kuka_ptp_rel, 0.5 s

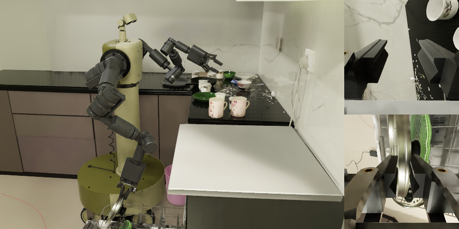R joints -60 17 15 -98 75 70 -63, 111 -549 550, -35 0 -94, 94 -1 -35, 14. L joints -141 -104 157 -113 10 103 38, 564 43 1074, 86 -31 -41, -39 14 -91, 39. Camera 480 -1775 1431, -10 93 -34, 99 11 0

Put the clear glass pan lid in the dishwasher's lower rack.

R: PTP_REL {A1 -0.49, A2 1.79, A3 -1.29, A4 2.74, A5 -0.50, A6 -1.66, A7 -0.79}
R: GRIP(0.2)
